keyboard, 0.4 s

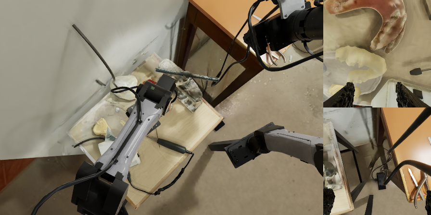R 252 462 286, -22 87 44, 88 -2 47, 94. L -83 723 88, -35 93 -11, 59 13 -80, 46. Camera 775, 0 98 20, 100 0 0

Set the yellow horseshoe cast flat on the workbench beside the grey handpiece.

L> a3 f14 w1 q2 x1
